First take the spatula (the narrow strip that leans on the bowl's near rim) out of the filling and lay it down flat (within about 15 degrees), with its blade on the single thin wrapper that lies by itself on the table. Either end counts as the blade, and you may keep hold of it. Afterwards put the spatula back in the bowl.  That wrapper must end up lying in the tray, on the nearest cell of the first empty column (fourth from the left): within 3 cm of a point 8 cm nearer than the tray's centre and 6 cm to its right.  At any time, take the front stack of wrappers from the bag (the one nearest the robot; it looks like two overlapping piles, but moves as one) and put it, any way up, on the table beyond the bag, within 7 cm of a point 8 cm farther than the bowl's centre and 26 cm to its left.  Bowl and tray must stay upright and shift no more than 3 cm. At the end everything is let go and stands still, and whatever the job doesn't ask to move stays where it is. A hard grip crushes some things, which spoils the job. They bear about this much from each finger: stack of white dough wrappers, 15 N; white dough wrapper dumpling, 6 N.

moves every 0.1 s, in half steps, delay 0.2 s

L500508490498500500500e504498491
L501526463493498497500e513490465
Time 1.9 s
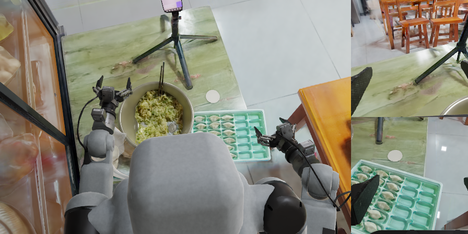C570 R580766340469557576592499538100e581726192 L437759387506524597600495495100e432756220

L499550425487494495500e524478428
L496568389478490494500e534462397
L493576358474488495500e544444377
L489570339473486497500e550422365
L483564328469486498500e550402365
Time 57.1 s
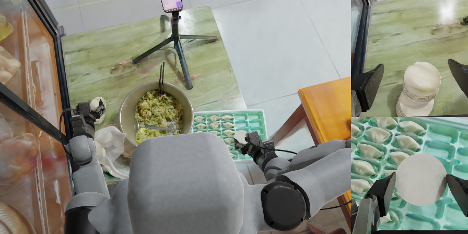C570 R568812334478578559595503531065e632676297 L405792372486557581598497519077e445759224

R514526481500504500500e500526498
R512526481e498528500
R509522484
R506516491502502498500
R505514495
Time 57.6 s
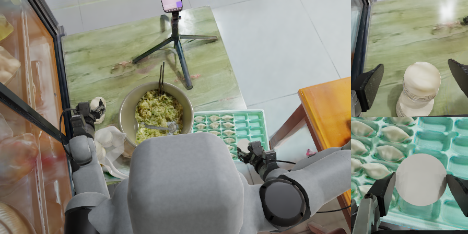C570 R571818328480578559596504527065e631682298 L405792372486557581598497519077e445759224

R501512494
R505512495e500508498
R505512495
R505512497
R504510497
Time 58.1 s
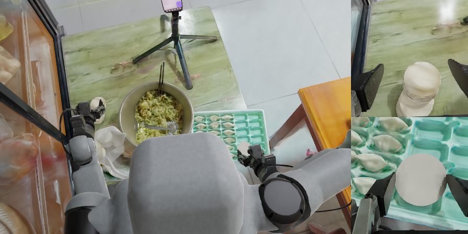C570 R572821326481578560596503527065e630685299 L405792372486557581598497519077e445759224

R502504500
hold
hold
hold
R500500502500502500509
R500500502500502500509
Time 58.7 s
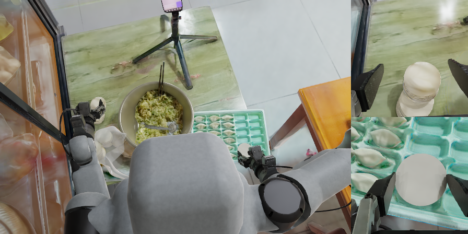C570 R572822326481578560596503527065e630686300 L405792372486557581598497519077e445759224

R500500500500500500506
hold
hold
hold
hold
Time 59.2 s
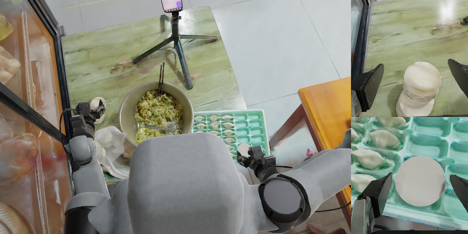C570 R572822326481578560596503526073e631684296 L405792372486557581598497519077e445759224

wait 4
R500480498
R499462496
R507434496
R516414497
R522412500e542482116
R515410505501504506500e500500139
R537418513504506501500e469488247
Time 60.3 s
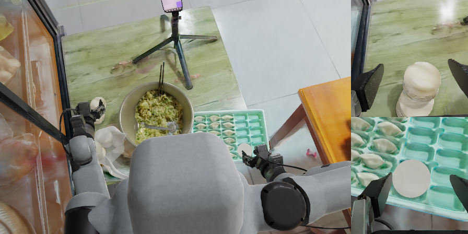C570 R573809323479579558596504529073e638675270 L405792372486557581598497519077e445759224

R540440514505506497500
R509474506
R502490502e494498483
Re496502491
hold
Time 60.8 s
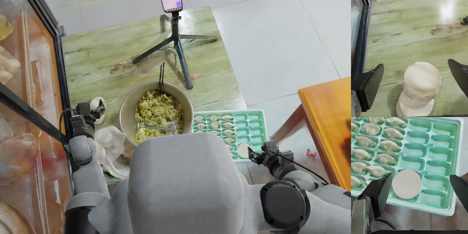C570 R579797324481578559596504527073e636674230 L405792372486557581598497519077e445759224

hold
hold
hold
hold
hold
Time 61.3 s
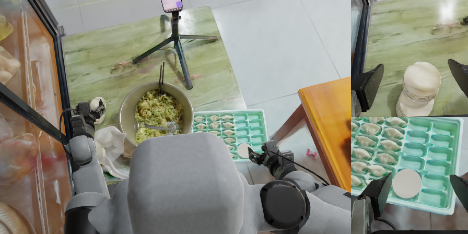C570 R579797324481578560596503527073e636674229 L405792372486557581598497519077e445759224

hold
hold
hold
hold
hold
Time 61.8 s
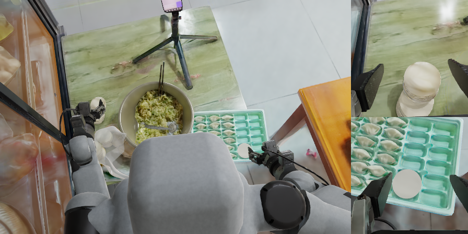C570 R579797324481578560596503527073e636674229 L405792372486557581598497519077e445759224

hold
hold
hold
hold
hold
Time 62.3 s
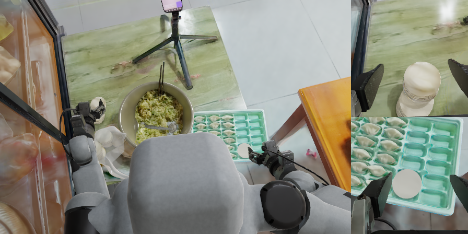C570 R579797324481578560596503527073e636674229 L405792372486557581598497519077e445759224

done
